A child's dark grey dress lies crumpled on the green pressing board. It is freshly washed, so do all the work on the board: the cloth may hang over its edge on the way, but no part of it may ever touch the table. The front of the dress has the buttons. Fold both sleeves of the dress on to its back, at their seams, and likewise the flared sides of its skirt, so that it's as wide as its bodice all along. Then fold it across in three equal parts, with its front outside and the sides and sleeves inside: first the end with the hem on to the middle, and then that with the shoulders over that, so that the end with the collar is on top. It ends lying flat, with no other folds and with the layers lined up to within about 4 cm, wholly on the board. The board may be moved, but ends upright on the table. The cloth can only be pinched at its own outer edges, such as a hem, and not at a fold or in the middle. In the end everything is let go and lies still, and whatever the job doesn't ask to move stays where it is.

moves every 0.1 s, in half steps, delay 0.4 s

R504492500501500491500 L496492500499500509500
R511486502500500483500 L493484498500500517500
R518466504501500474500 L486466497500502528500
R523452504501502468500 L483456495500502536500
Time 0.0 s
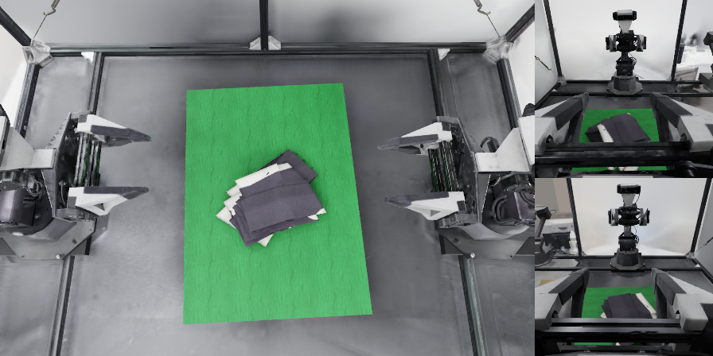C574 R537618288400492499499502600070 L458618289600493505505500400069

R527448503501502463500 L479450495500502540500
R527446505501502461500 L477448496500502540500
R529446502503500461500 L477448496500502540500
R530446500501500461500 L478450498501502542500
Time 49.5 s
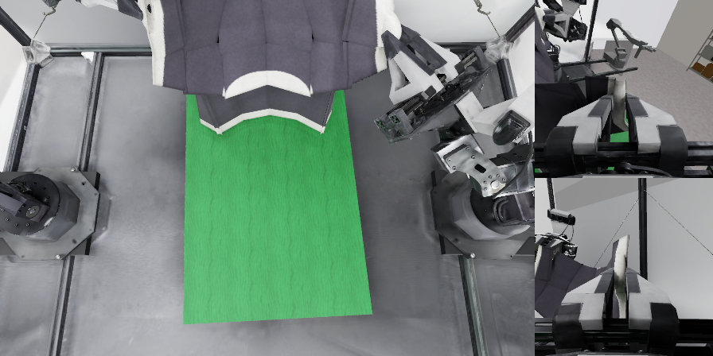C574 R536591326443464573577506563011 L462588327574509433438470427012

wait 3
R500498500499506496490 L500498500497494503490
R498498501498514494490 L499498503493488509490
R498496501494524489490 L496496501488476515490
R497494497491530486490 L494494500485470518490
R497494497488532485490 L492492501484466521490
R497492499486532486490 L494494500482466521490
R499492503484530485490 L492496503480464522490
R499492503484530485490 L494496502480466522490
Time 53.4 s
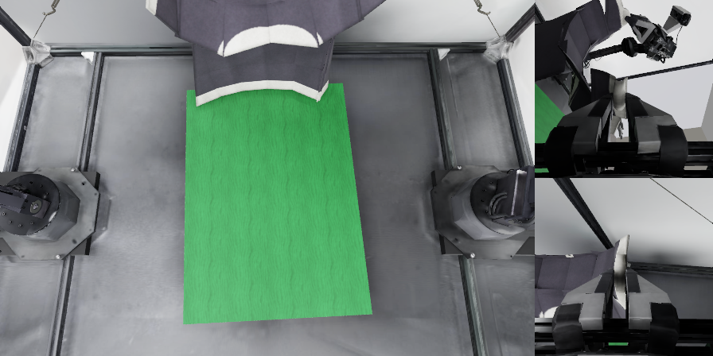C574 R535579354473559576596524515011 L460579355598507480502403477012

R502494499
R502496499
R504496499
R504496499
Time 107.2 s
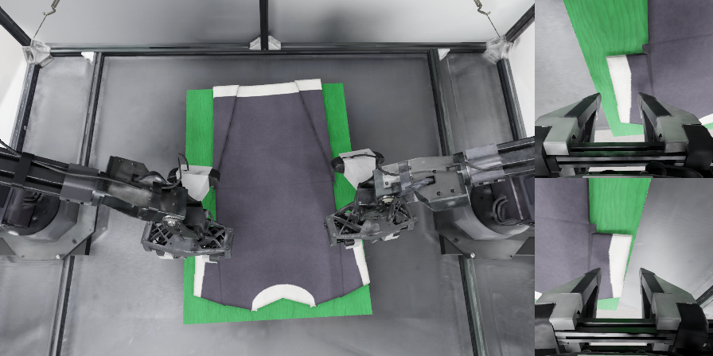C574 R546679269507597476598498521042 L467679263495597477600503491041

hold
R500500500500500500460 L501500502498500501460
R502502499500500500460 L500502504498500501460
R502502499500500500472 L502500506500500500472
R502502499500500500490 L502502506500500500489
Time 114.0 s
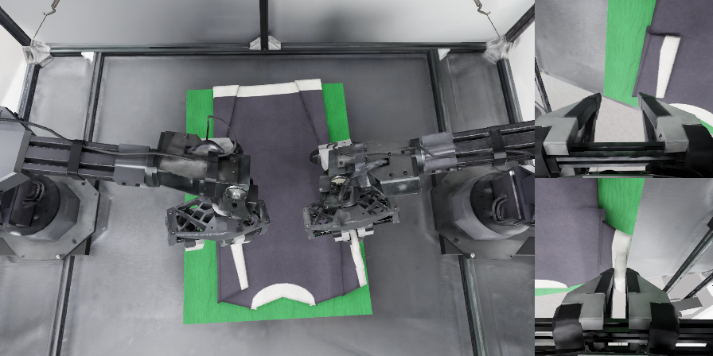C574 R540668269531589467595472516011 L474656267470592475592535517041

R470500500504506482490 L464500500516500490500
R472504500503506480490 L466498500516502490500
R476502498502506482490 L471500498514502493500
R484500497502504489490 L483506500509502497500
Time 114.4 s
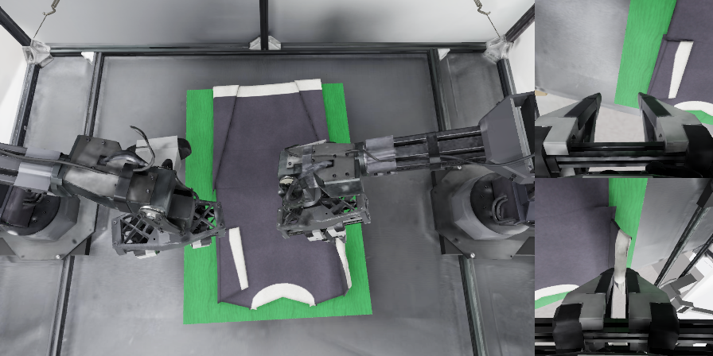C574 R533667268547581465588454511011 L463651267485598487596518520041

R485500499503504490490 L493510498506502500500
R484504497503504490490 L500514500
R484506497504504488490 L503516497
R484506497504504488490 L503516497
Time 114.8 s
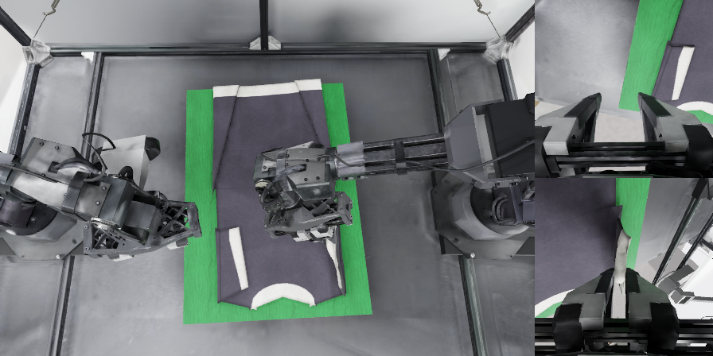C574 R529668268555576465582444508011 L457648267492600494597509522041

R484504497504504488490 L503516497
R484504497504504488490 L503514497
R489500498502502493490 L502510499
R492496496 L502506499
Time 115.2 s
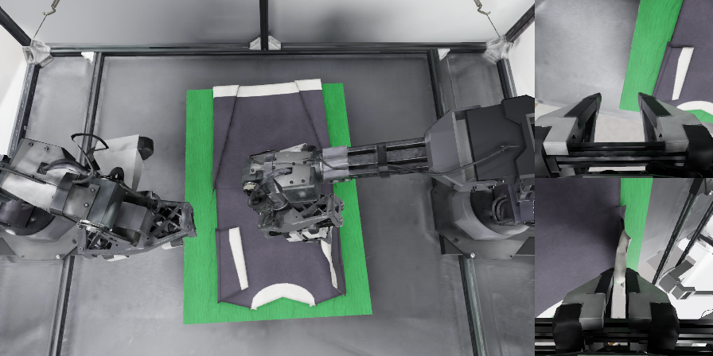C574 R527670268559572465578438506011 L456648267494600496597507521041

R495494498
R497494497
R497492497
R497492497
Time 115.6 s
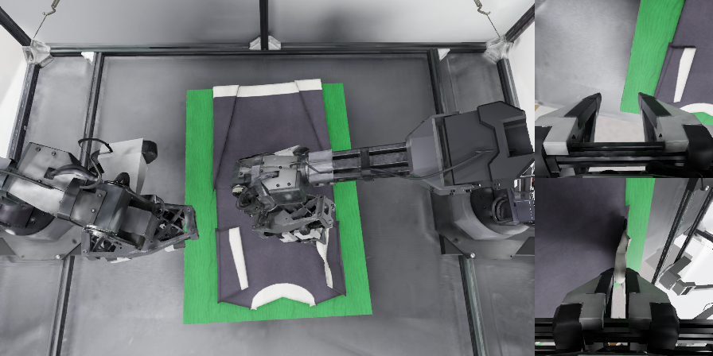C574 R525671268563569465575433504011 L456649267492600497597508521041

R497494499
R497498499
hold
hold
hold
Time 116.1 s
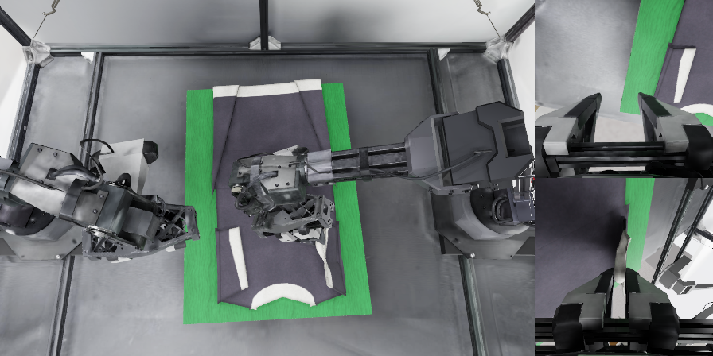C574 R525671268563569465574433503011 L456650267492600497597509521041

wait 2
R501498497500500500532
R500500500500500500532
R499498498500500500525
R502500499500500500506
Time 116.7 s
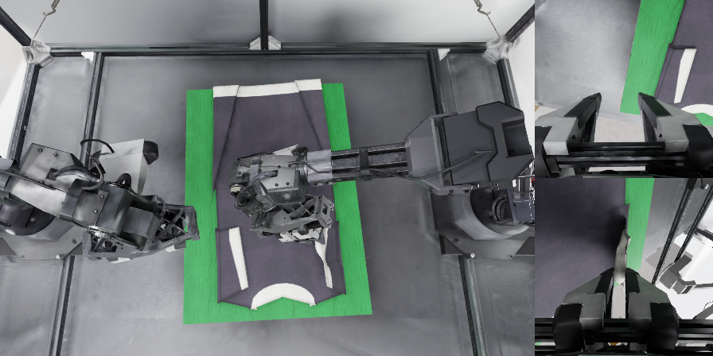C574 R525671268563569465575433503011 L456650267492600497597509521041

R500500500
hold
hold
R496496500
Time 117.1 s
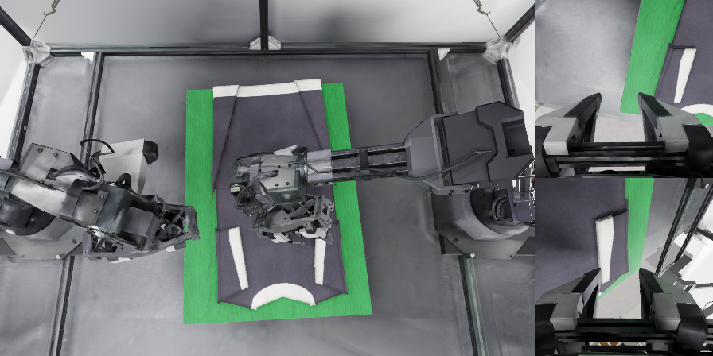C574 R525671268563569465575433503041 L456650267492600497597509521041

R491490499
R487470500
R485452499
R509454501501494504500 L485494506500508500500
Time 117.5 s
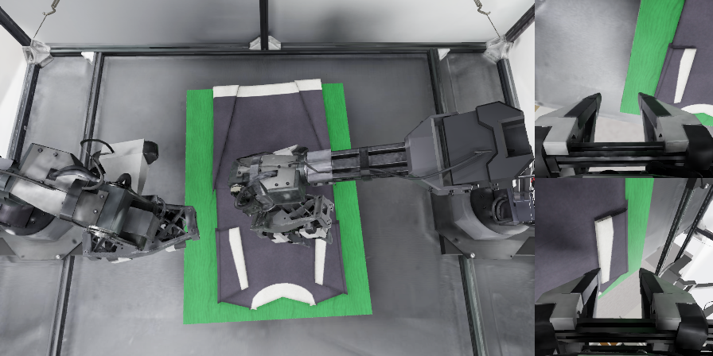C574 R525670268563569465575433503042 L456650267492600497597509521041

R534464500503488509500 L471490513500514500500
R559462499504480516500 L459482522499522498500
R574460498503476520500 L453480528499528498500
R578460499505474519500 L454480532499528498500
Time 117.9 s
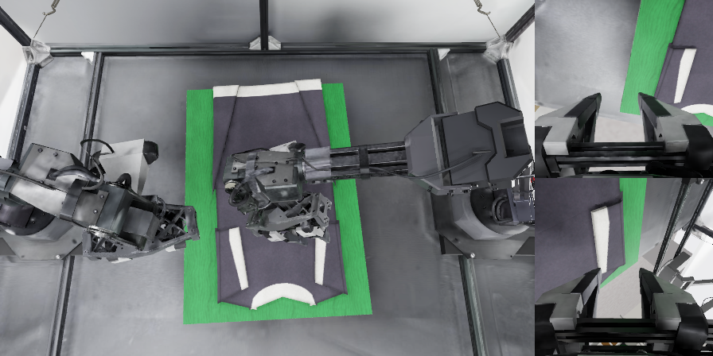C574 R523665268563569465574433503042 L456650267492600497597509520041

R579464501505474519500 L457482535499528498500
R580466503506474521500 L459484539502528499500
R572470504505476519500 L464486537502526499500
R572470504505474519500 L468488540500528500500
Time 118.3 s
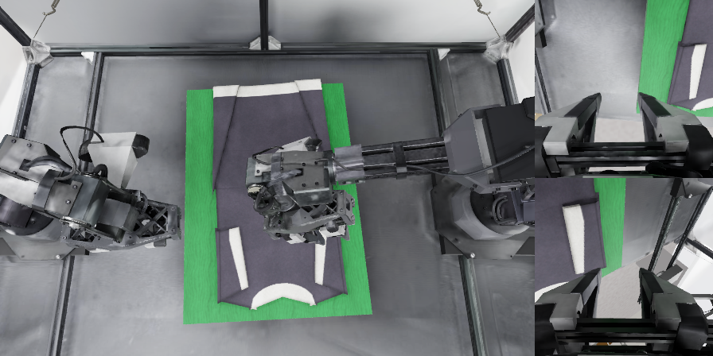C574 R532659268560575472579440509042 L449647269492600498600508506041

R576470504506472521500 L470490545499532498500
R561476503504476518500 L476492539499524498500
R559478504506474517500 L479492542500526500500
R563480504507472519500 L481494547502532499500
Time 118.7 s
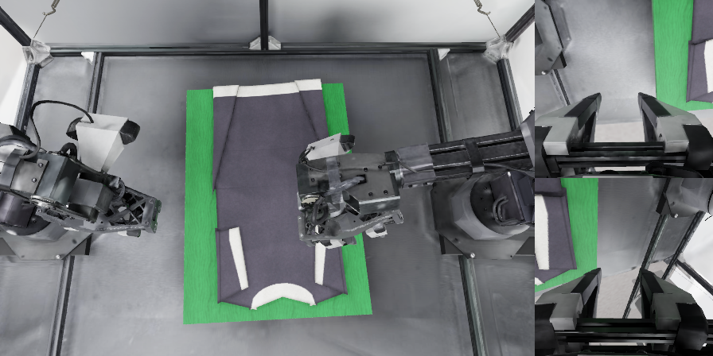C574 R545653269554583483584449519042 L442645275492600499599507487041

R563478504508468523500 L484494555502536499500
R559480504507468525500 L487496558499534498500
R546486504506468523500 L490498559499534498500
R538490505508470523500 L493500562500532500500
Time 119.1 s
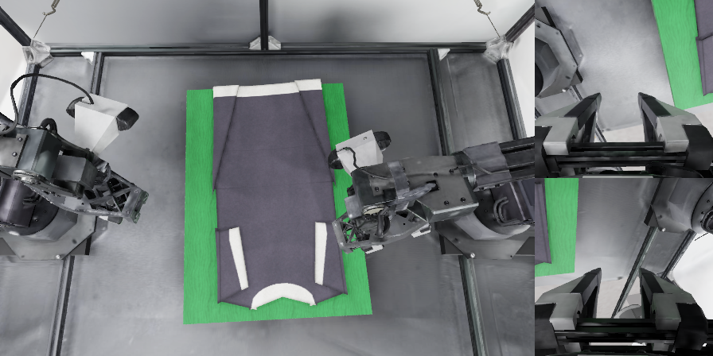C574 R556648269545589492586459530042 L438643281493600500595506468041

R527496505508470521500 L496500563502532499500
R519500506509470520500 L497498563502530499500
R507506506509472520500 L505500566499530498500
R498510505509472520500 L515502569499532498500
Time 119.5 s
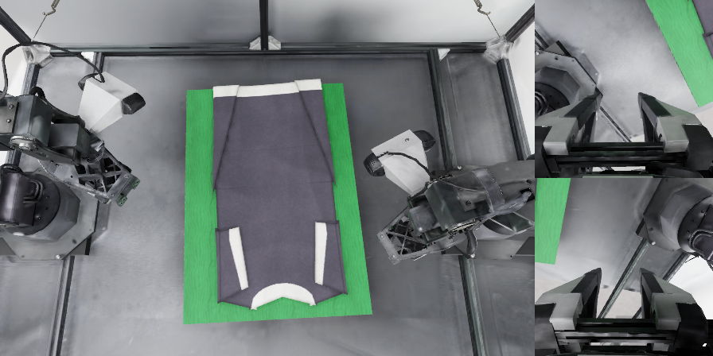C574 R565643269531595502585472544042 L435642290495600501584505447041

R489512504509474518500 L535502572500530496500
R482514504508474516500 L552504572500530496500
R482514504507480512500 L550502560500524496500
R480516503508482510500 L555502557500522496500
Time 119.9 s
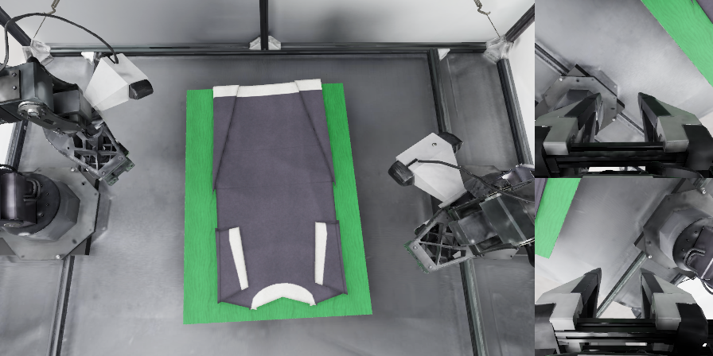C574 R568641270516598510580481556042 L434643300495600502571505430041

R478516504508482510500 L561502556500524496500
R475516503509480512500 L570506562502526495500
R482514502507486506500 L551502547502518495500
R482516502507486506500 L553502546502516495500
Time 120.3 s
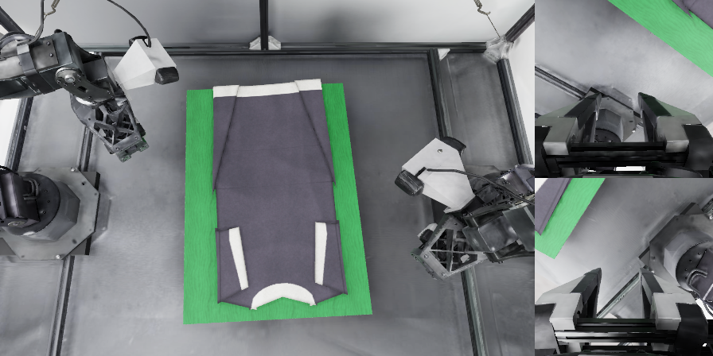C574 R566642271504599514575488565042 L440644311496600501557504418041

R478516504507486508500 L559504551502518495500
R474516503506482511500 L570506557500522496500
R482514502507486506500 L553502546500516496500
R482514502507486506500 L553502546502514495500
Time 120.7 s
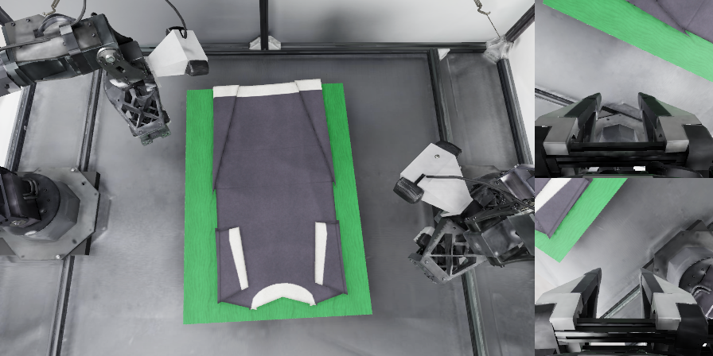C574 R563643271496599516570492571042 L449647318496600502545503411041

R478516504507484506500 L561504550502516493500
R474516503507482508500 L570508557502520493500
R480516503507486506500 L553504545502514493500
R480516503507486508500 L553502545502514493500
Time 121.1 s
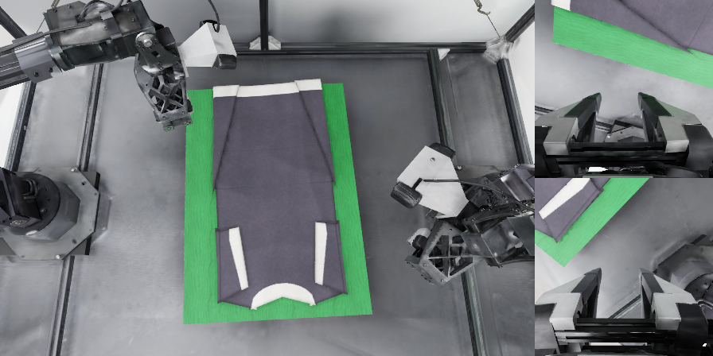C574 R560644272488598517565495576042 L459649326496600502533503406041

R479516501507484508500 L560504548502516493500
R475514503508482510500 L569506555502518493500
R482514502507484506500 L550502543502512495500
R482514502508484510500 L548504544500510496500
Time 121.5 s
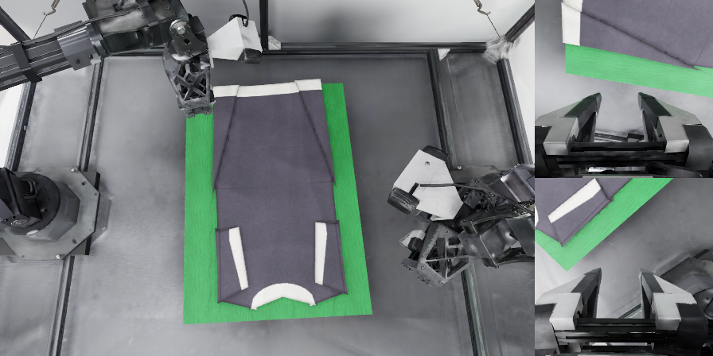C574 R557644272483597517560497580042 L467652333497600502523502403041

R480514503509482512500 L555506550500512496500
R477514502509478514500 L562512558502514493500
R483512500507482508500 L544502544502510493500
R485512501509480512500 L539508543502506493500
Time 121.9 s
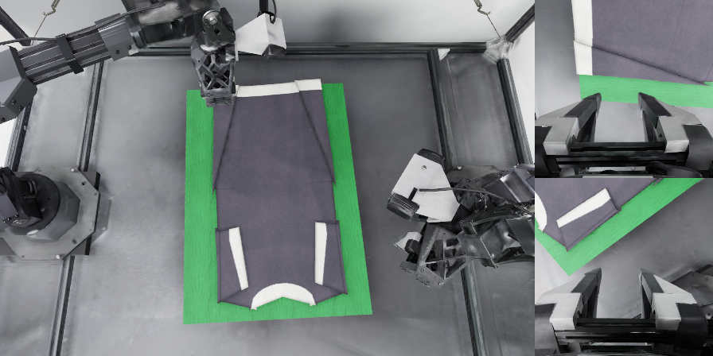C574 R554645272475595517555499584042 L477656340498600502514502401041

R487512500511474517500 L539518549502506493500
R489510500510474516500 L534516547502506493500
R494508500510474516500 L524524542502502493500
R498508501510476516500 L518528536502500493500
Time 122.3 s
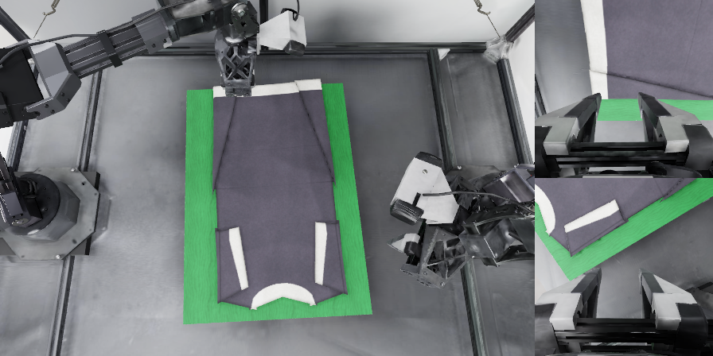C574 R551646273467593516547501588042 L485661347498600501506502400041

R500508500510476516500 L514528531502500493500
R499508498509480512500 L512516526504500492500
R500506500509478514500 L509510520504500492500
R502506499512476515500 L507508512502500493500
